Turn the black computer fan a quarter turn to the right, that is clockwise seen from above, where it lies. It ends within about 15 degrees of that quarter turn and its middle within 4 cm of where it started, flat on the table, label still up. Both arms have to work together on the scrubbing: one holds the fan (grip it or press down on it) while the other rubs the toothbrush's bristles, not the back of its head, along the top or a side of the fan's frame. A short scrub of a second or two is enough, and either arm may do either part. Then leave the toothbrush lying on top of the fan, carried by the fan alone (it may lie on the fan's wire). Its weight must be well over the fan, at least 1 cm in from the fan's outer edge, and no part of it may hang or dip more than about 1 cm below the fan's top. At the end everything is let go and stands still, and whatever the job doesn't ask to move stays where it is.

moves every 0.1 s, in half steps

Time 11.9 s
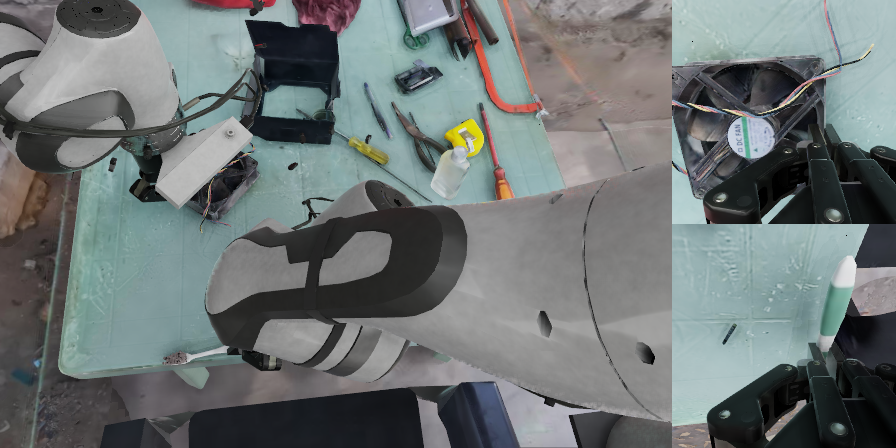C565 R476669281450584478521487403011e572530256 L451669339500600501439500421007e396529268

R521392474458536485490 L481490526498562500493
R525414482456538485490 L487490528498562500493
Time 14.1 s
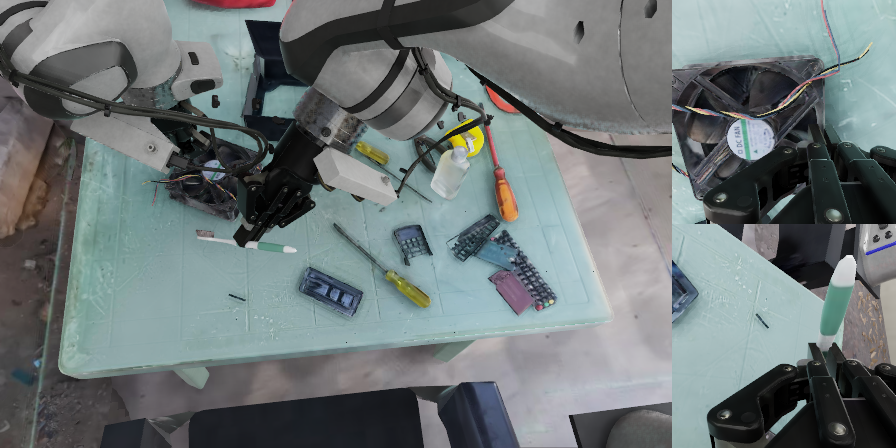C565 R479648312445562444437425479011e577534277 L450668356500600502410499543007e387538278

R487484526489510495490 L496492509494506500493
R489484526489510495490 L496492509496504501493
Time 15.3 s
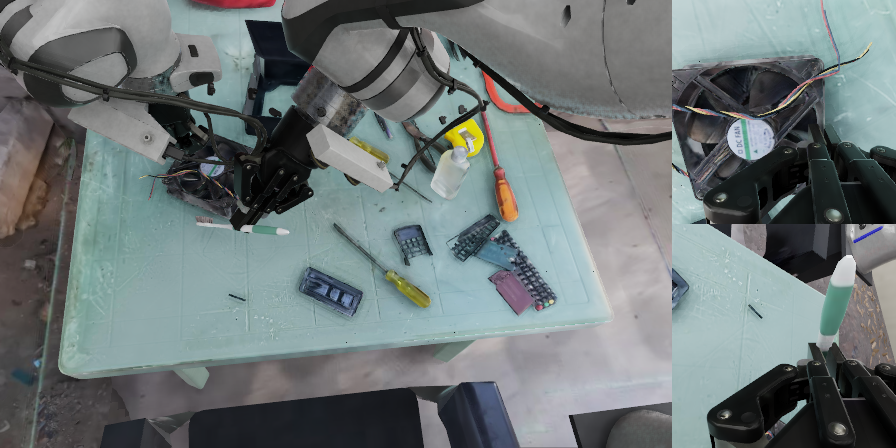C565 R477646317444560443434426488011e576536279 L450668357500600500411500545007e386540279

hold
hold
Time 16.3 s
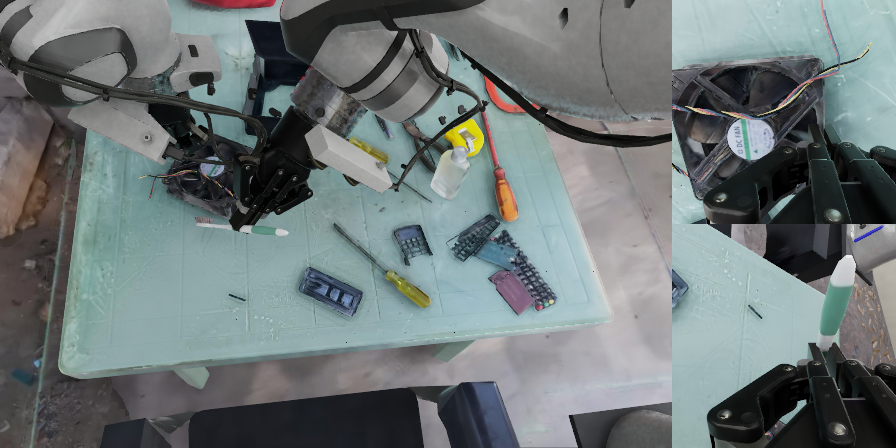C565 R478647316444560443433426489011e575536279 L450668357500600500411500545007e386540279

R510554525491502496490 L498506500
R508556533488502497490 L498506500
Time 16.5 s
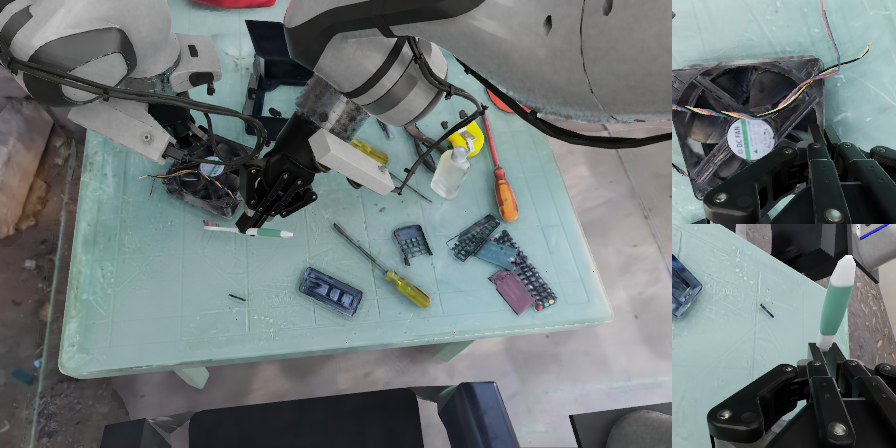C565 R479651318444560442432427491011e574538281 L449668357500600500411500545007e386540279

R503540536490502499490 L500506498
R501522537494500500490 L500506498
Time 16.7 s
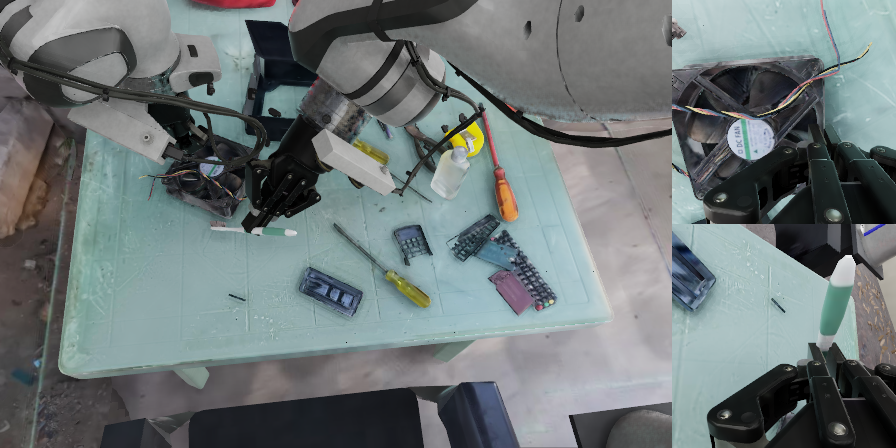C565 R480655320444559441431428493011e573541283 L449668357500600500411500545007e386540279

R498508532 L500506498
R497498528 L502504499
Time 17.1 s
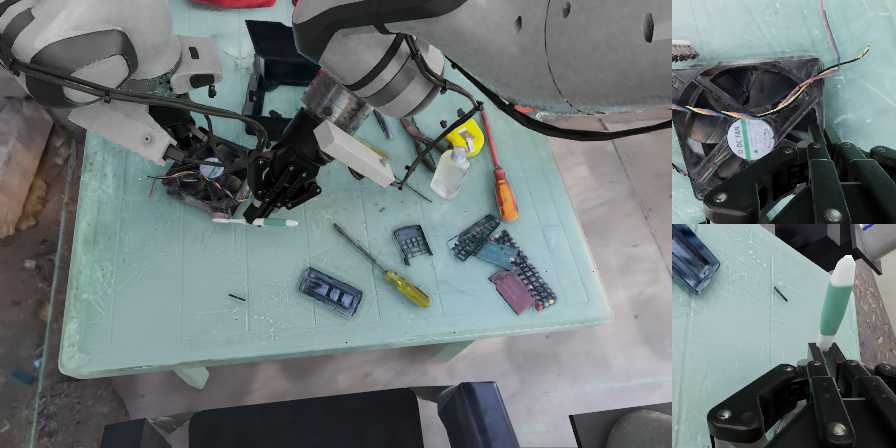C565 R480655324444558441432427494011e573544285 L449668357499600500411499545007e386540279

R461498529
R456502528
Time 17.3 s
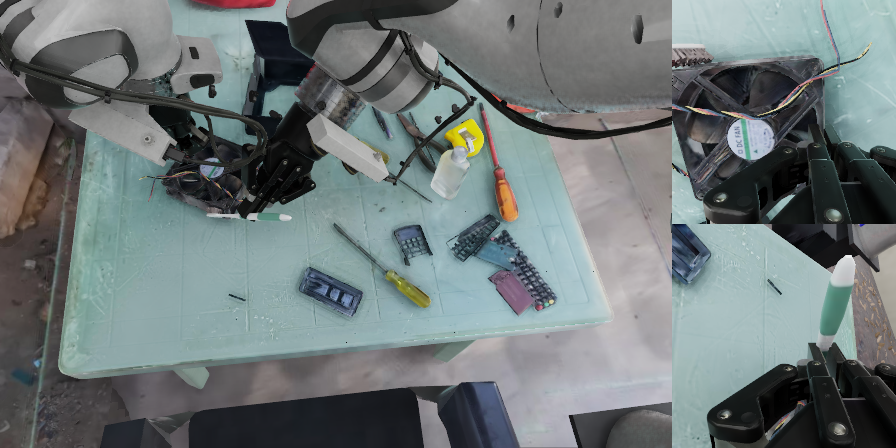C565 R477654325443558441432427494011e572545286 L449668357499600500411499545007e386540279

R454504527
R454506525
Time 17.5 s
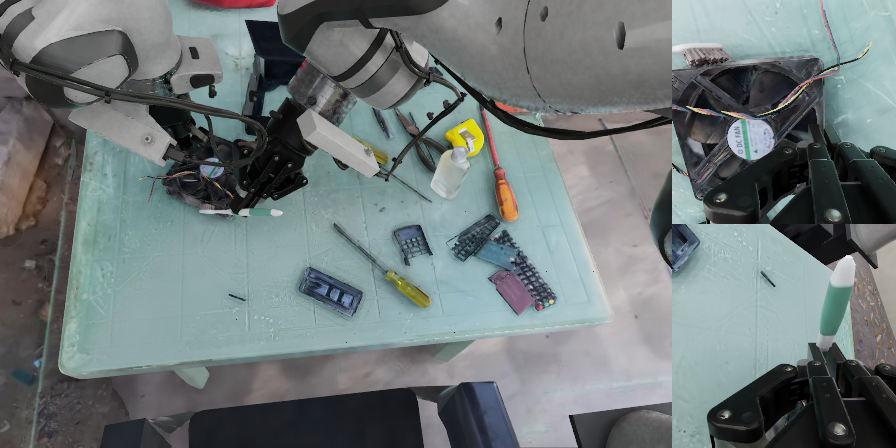C565 R474654327443558441432427494011e571547287 L449668357499600500411499545007e386540279

R479506517
R504504507
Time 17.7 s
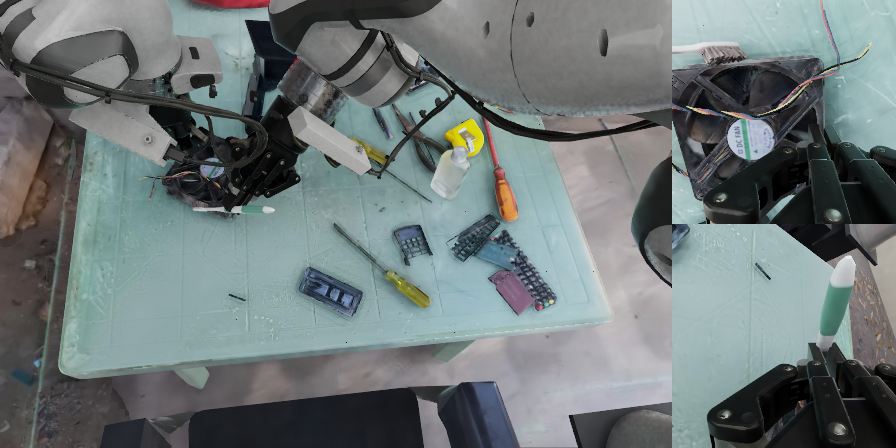C565 R472655328444558441432427494011e570549287 L449668357499600500411499545007e386540279

R527502499
R541498494
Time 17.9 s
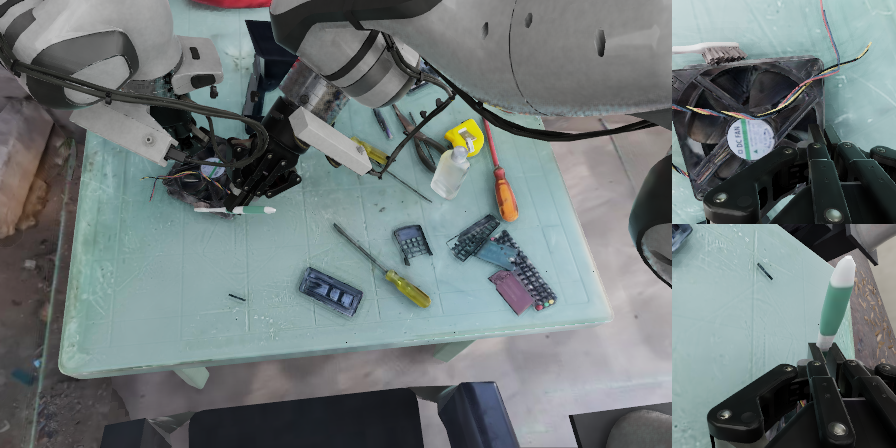C565 R473655328444558441432427494011e570549288 L450668357499600500411499545007e386540279

R552498489
R560494484
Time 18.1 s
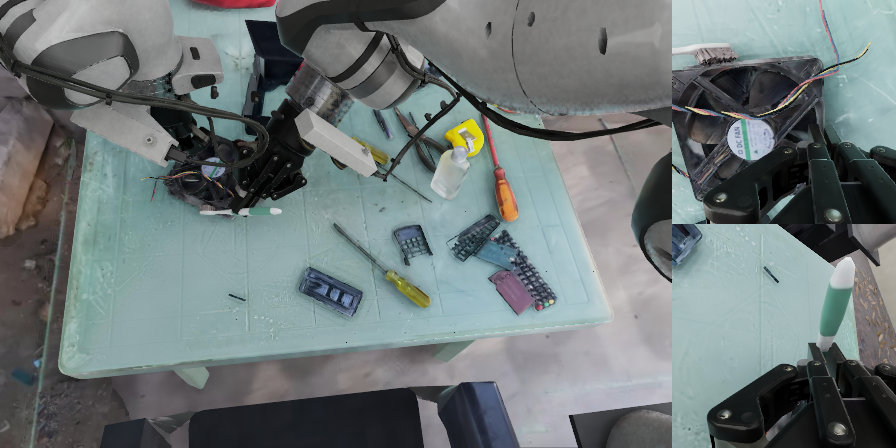C565 R476656327444557440431428495011e570549288 L450668357499600500410499545007e387540279

R537490493
R512486501
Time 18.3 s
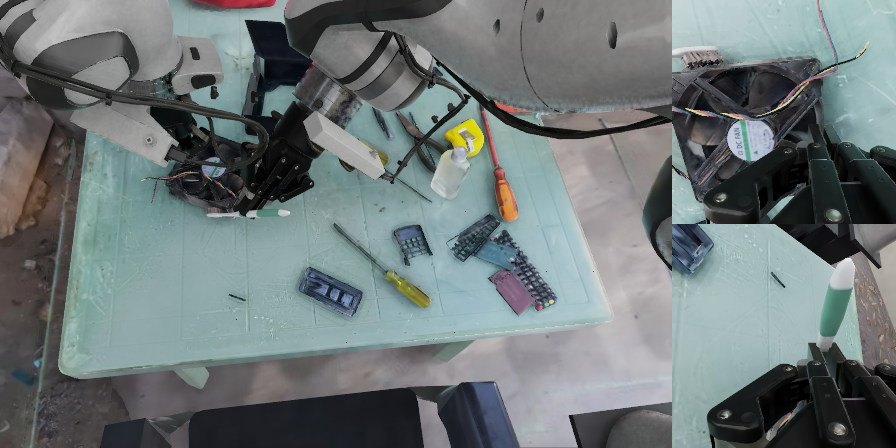C565 R478657327444557440431428496011e571548288 L450668357499600500410499545007e387540279

R489486510
R476488514
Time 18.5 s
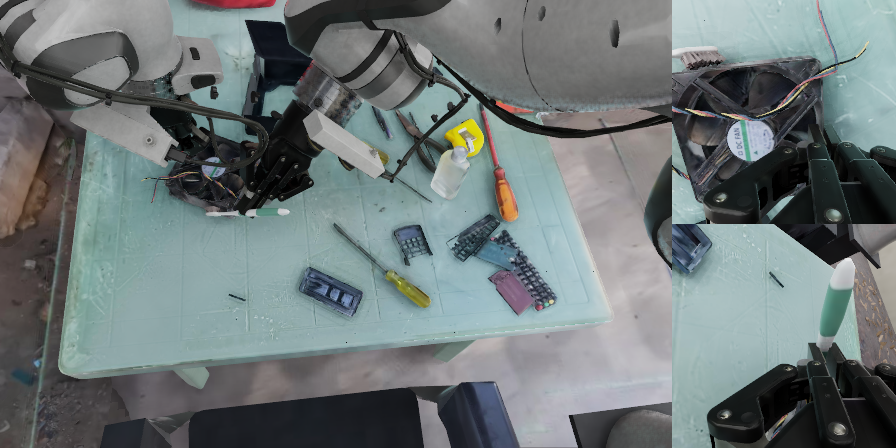C565 R477656327444557440431427495011e571548288 L450668357499600500410499545007e387540279

R464490520
R459496523
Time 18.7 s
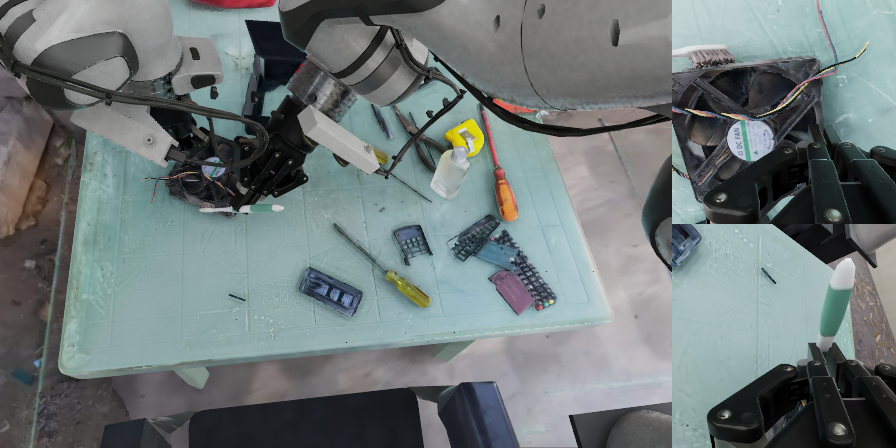C565 R474654328443557441432427494011e571548288 L450668357499600500410499545007e387540279

R481502516
R508506508
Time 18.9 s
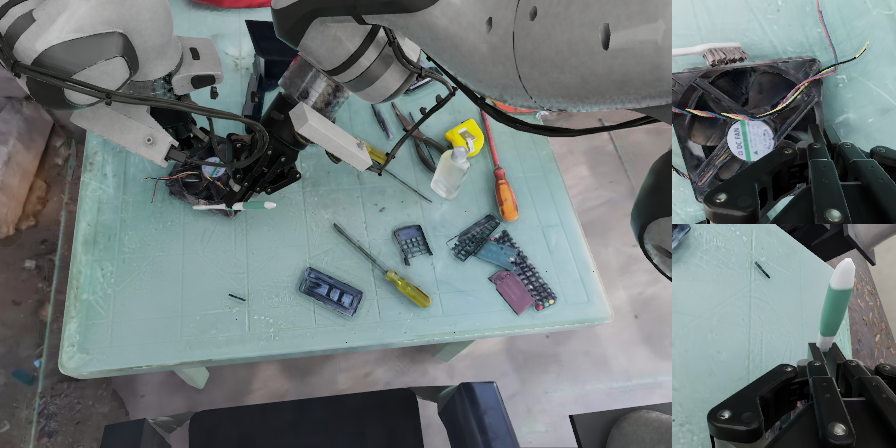C565 R473654329444557441432427494011e570549288 L450668357499600500410499545007e387540279

R529506501
R542502496
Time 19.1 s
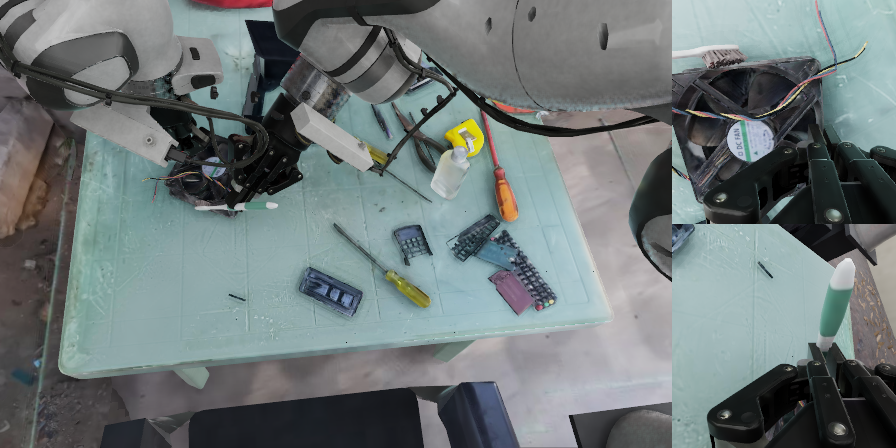C565 R474655329444557440432427495011e570550289 L450668357499600500410499545007e387540279

R552500491
R559496486
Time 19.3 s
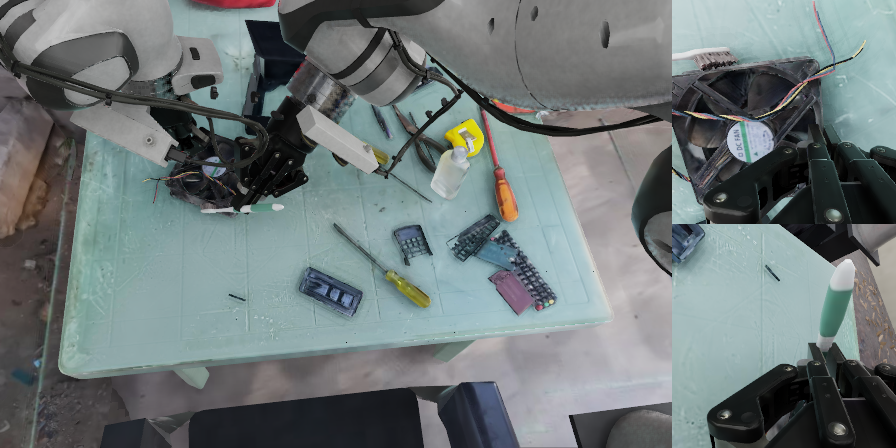C565 R476656329444557440431428495011e571549289 L450668357499600500410499545007e387540279

R545482478
R528468472 L498498500
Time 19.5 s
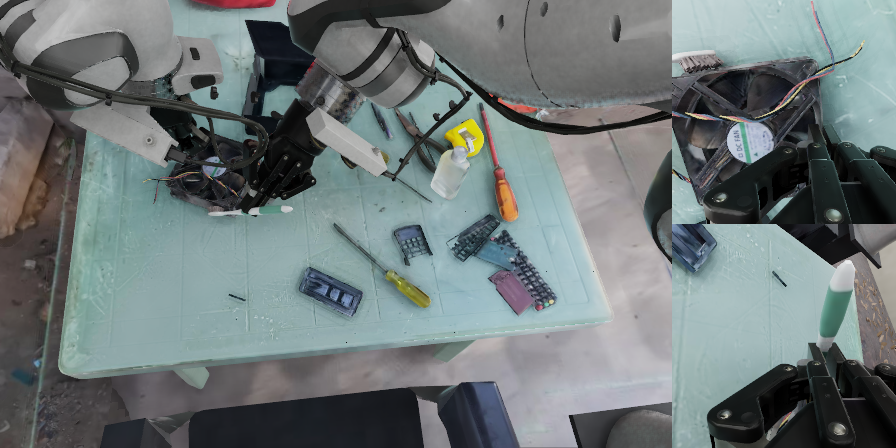C565 R479656328444557440431428496011e572547289 L450668357499600500410499545007e387540279

R516450471 L498498500500500500521
R510440470506496501490 L498496500500500500521
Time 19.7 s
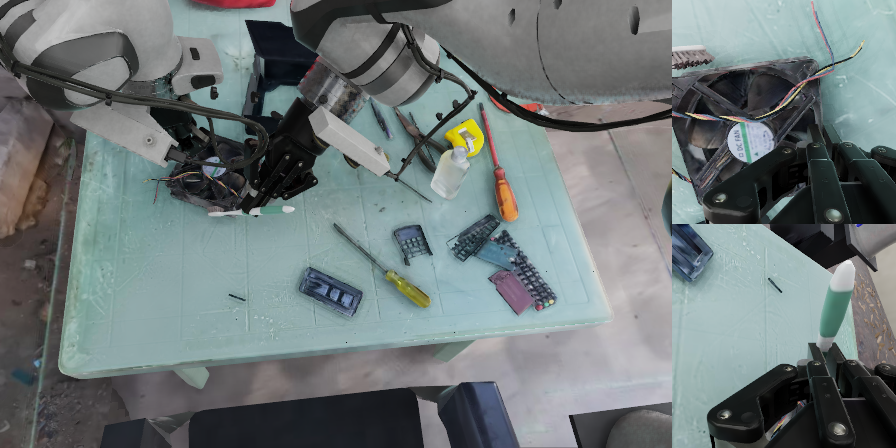C565 R479653326444556440432427496011e573545288 L450668357499600500410499545013e387540279

R509442473506496501490 L498496500500500500520
R510446478 L498496500498500500510
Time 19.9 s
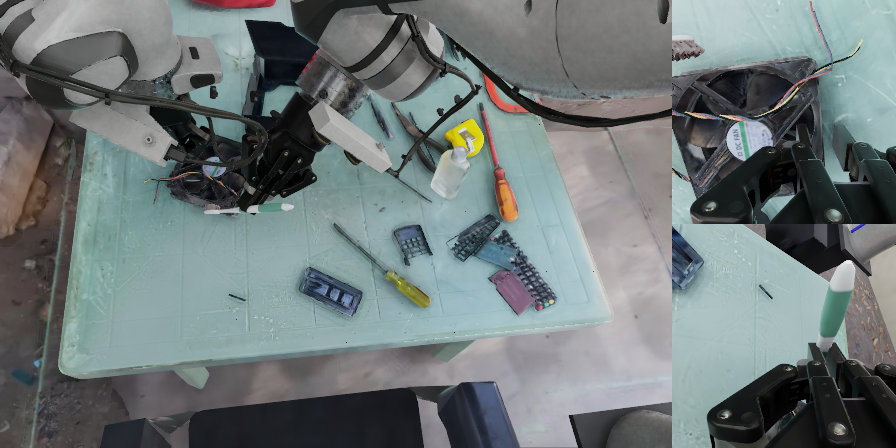C565 R478649325443556440433426495011e574543286 L450668358499600500410499544028e386540279

R511456482
R512464485
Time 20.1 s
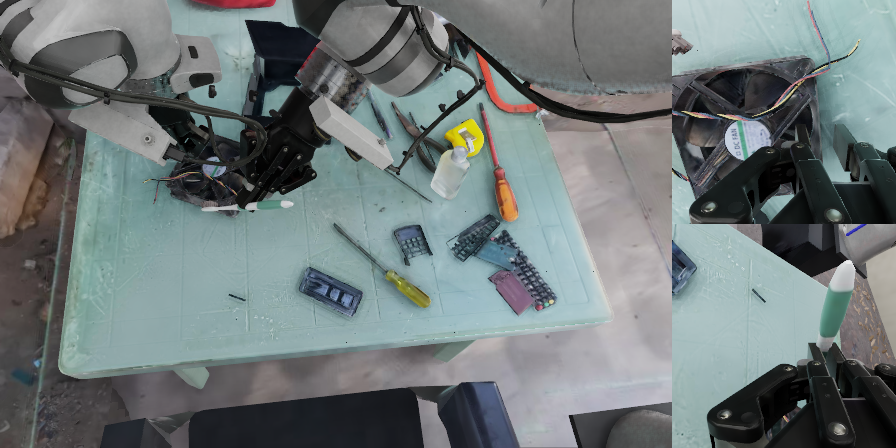C565 R478646325443556440433426494011e575541285 L449668358499600500410499545028e386540279

R512470486 L501498496
R512474486 L503498497
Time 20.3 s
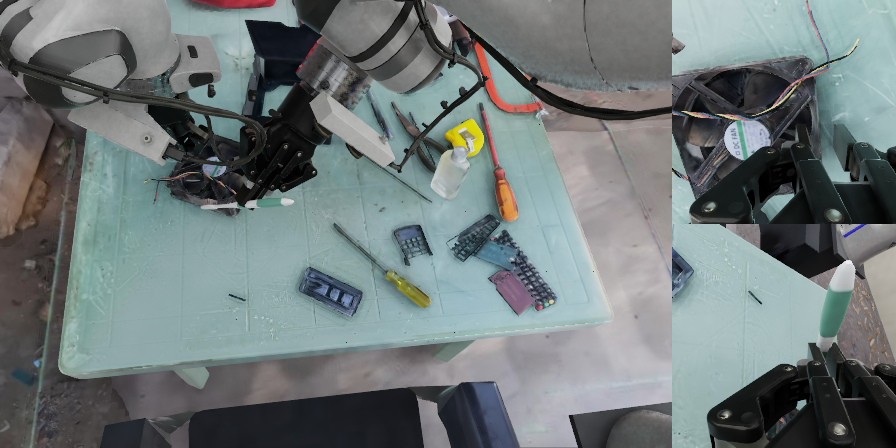C565 R478644325443556440433426494011e576540285 L449668358499600500411499545028e386540279

R509474488 L503498497
R509474488 L501500496
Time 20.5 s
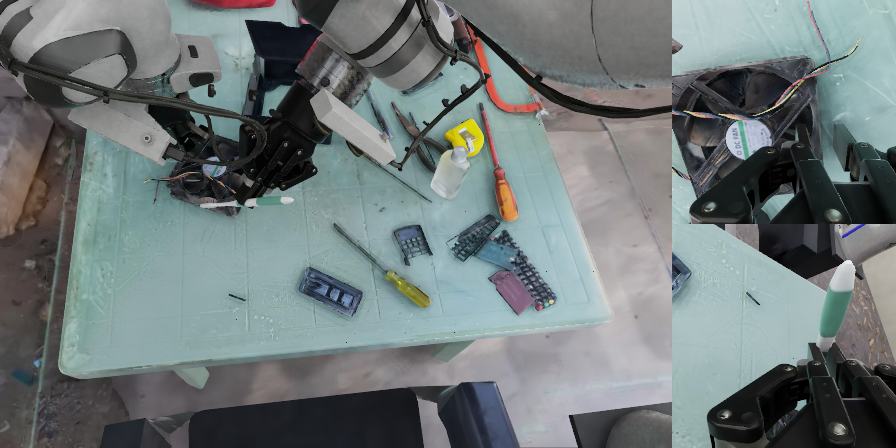C565 R478643325443556440433426494011e576539285 L449668358499600500411499545028e386540279

R509476488
R512482486
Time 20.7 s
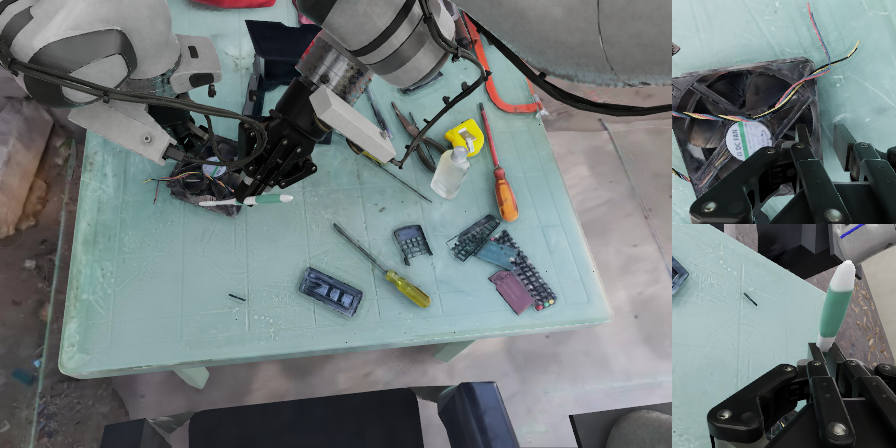C565 R478642325443556440433426494011e577539284 L449668357499600500411499545028e386540279

R512486486
R512490486
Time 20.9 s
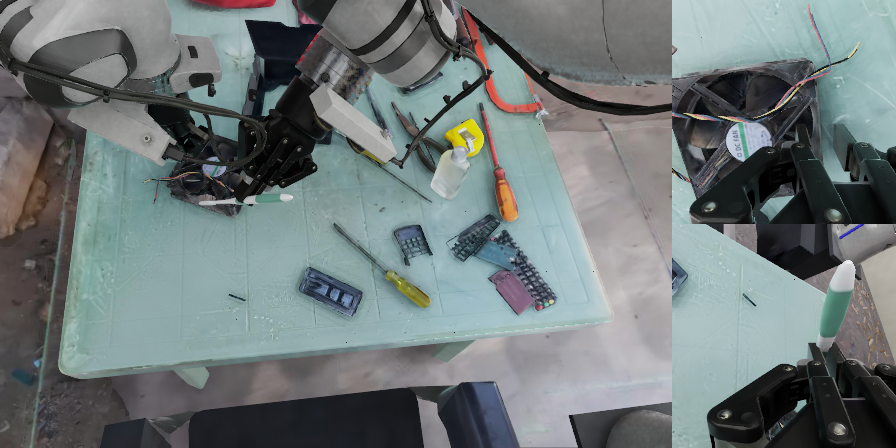C565 R478641325443556440433426494011e577538284 L449668357499600500411500545028e386540279

R511492488
R511492488
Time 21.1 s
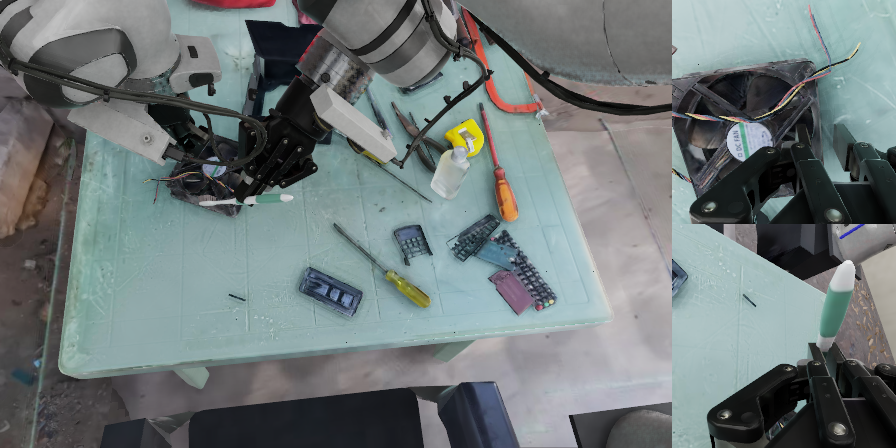C565 R479641324443557440433426494011e577538284 L449668357499600499410500545028e386540279

R509492488
R508492492
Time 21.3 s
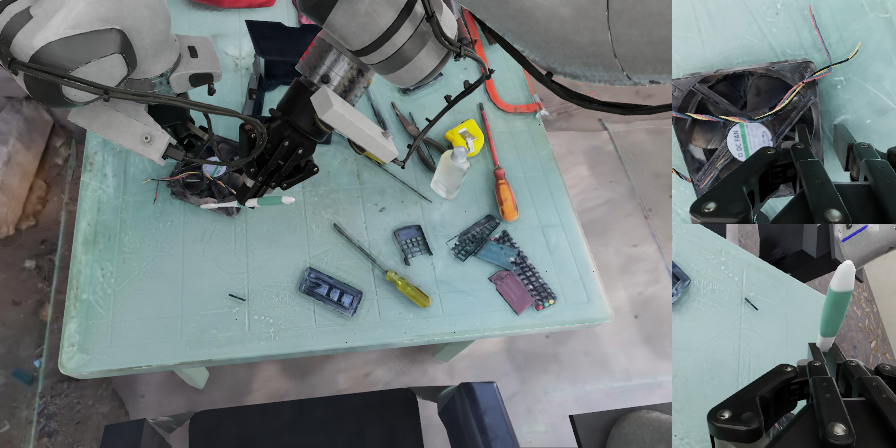C565 R479641323444557440432427493011e578538284 L449668357500600499410500545028e386540279

R505494497
R503498503
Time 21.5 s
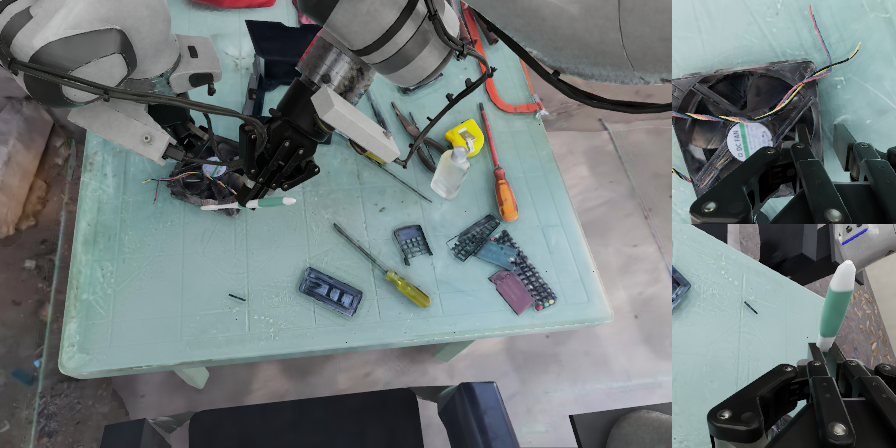C565 R480640322445557440432427493011e578537283 L449668357500600499410500545028e386540279

R503502505
R501504504
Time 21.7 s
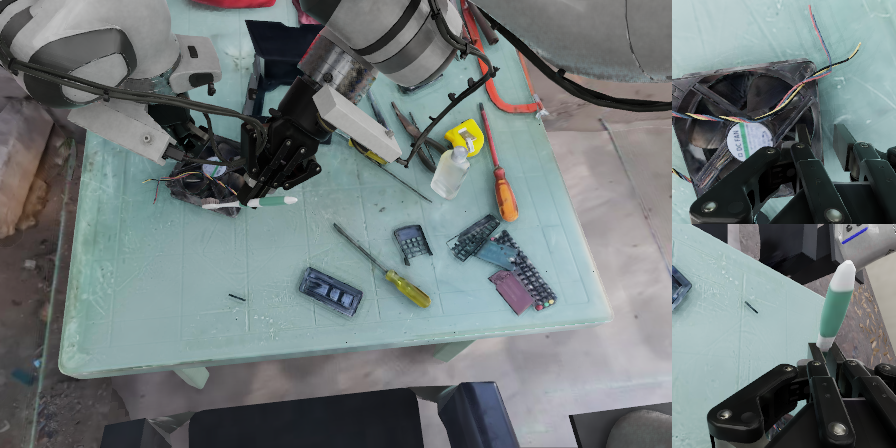C565 R480640323445558440432427493011e579536283 L449668357500600499410500545028e386540279

R499504504
R498502501
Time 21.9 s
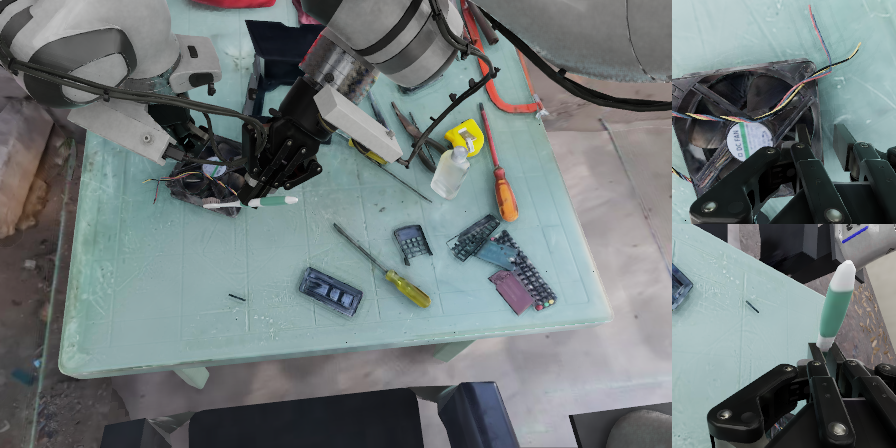C565 R480640323444558440432427493011e579536283 L449668357500600499410500545028e386540279

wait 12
R499502498515498500490 L500478502
R499504496531494500490 L497456503
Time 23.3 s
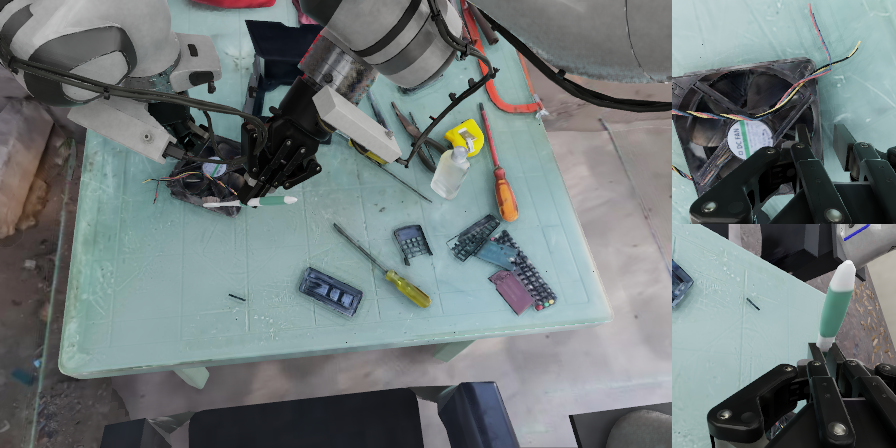C565 R480641324444560442432428491011e579536283 L450667357500600499410500545028e386539279

R498506493537490499490 L480436515
R499502489537490501490 L458422526
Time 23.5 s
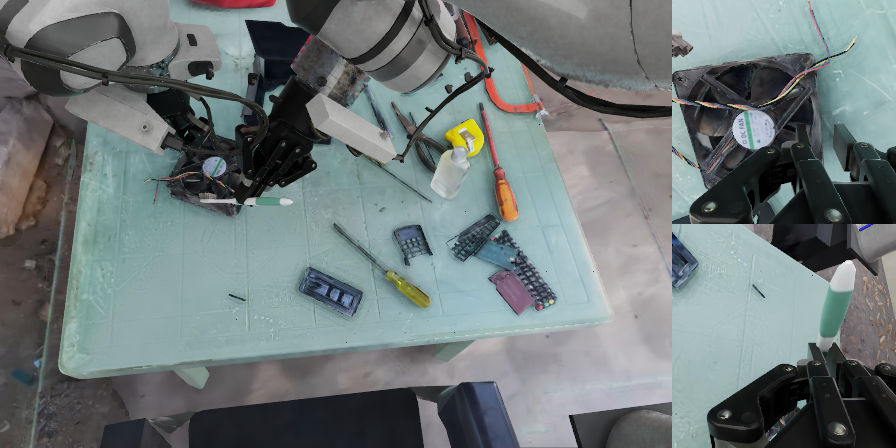C565 R478642324446565447432429483011e578535281 L450663359500600498411501545028e386538278

R502502490535490501490 L442418535
R510504492527492501490 L450438526
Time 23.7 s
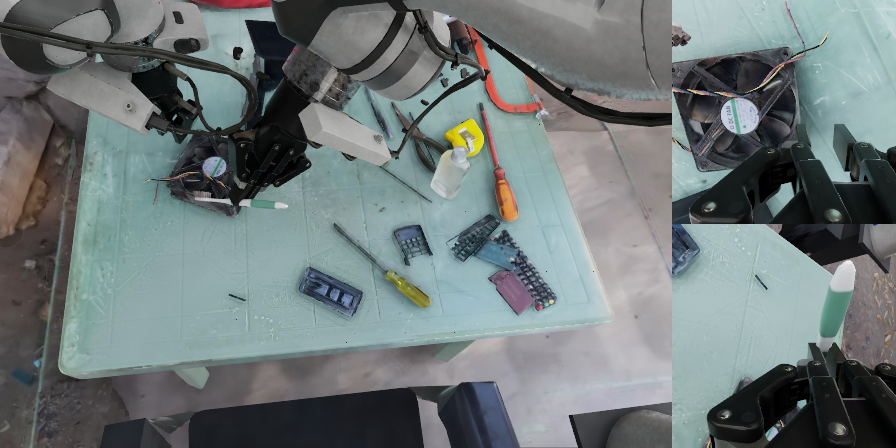C565 R477642324447569452432431475011e578533279 L446657362500600499410501545028e385536276

R510506501527492501490 L450440526
R508508508527492501490 L450440526
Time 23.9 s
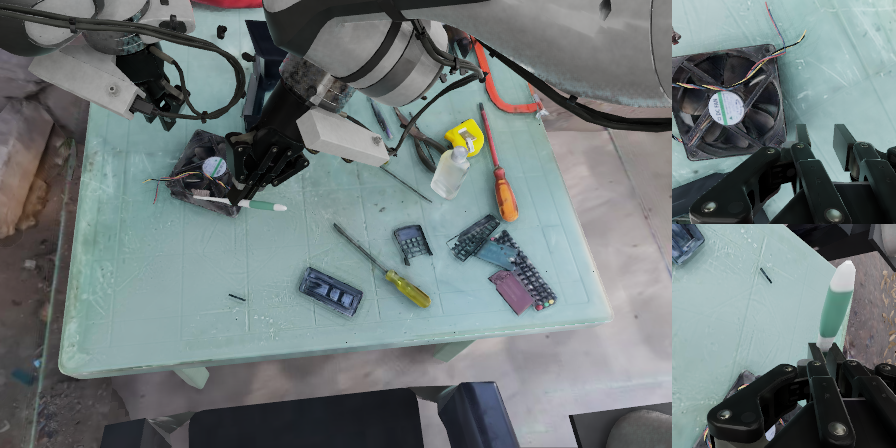C565 R476642325447572455432433470011e578533277 L442653364500600499410501545028e383535275

R505510512531492502490 L446432532
R506508508525492500490 L452442527
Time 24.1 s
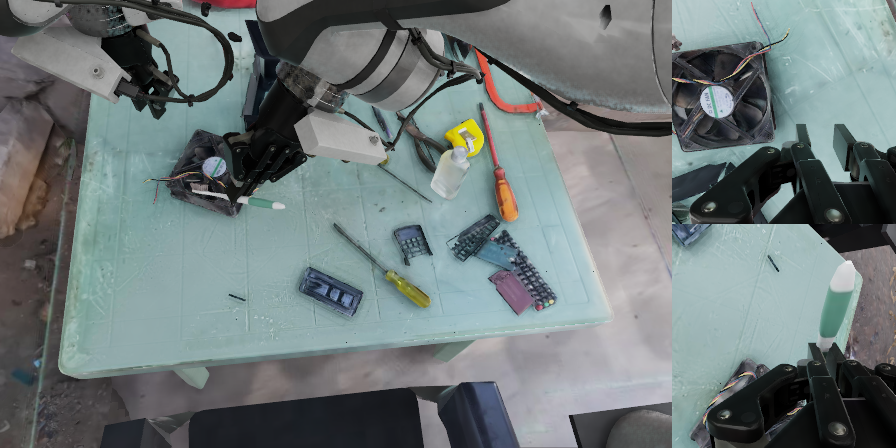C565 R475643326448575460433435464011e578532276 L439649366500600499411501545028e383534274

R504510509525492500490 L451438529
R500510516527490501490 L449436530
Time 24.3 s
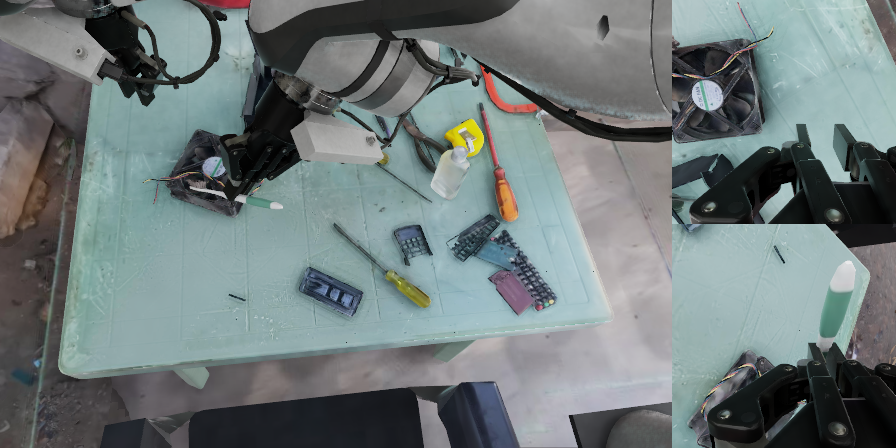C565 R475643328448578464434437460011e578532275 L436645369500600499411501545028e382533273

R498512522531490500490 L444430533
R499510518525492500490 L451442529
